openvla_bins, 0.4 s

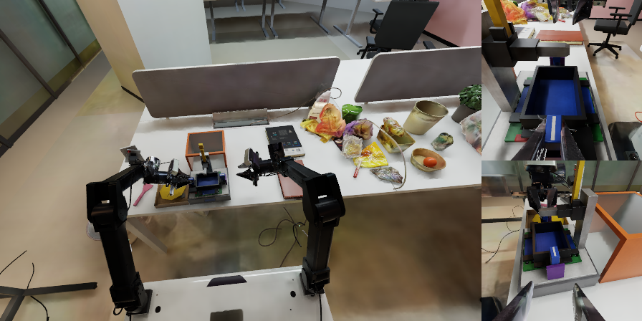R -4 46 856, -92 17 35, 10 -76 64, 36. L -227 88 884, 96 9 27, 12 75 -66, 14. Camera 831, -3 -64 -77

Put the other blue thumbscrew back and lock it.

128 128 128 128 128 128 105 128 128 128 128 129 128 0
